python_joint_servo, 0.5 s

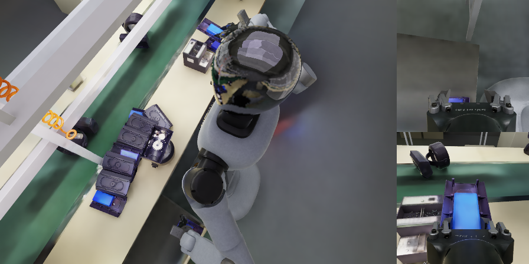R joints -111 50 89 99 33 -37 -36, 332 -674 947, 79 -13 -60, -13 -99 5, 55. L joints 134 -59 -40 -97 -35 12 8, 62 401 588, 41 -8 -91, -1 -100 9, 70. Camera -23 288 1911, 16 -32 -93, -89 -45 0
right.servo_j([-1.930, 0.875, 1.546, 1.735, 0.571, -0.651, -0.627])
right.gripper.move(0.055)
left.servo_j([2.337, -1.026, -0.696, -1.691, -0.607, 0.212, 0.137])
left.gripper.move(0.070)

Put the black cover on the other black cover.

right.servo_j([-1.976, 0.778, 1.464, 1.552, 0.686, -0.564, -0.582])
right.gripper.move(0.040)
left.servo_j([2.157, -1.022, -0.599, -1.531, -0.549, 0.369, 0.111])
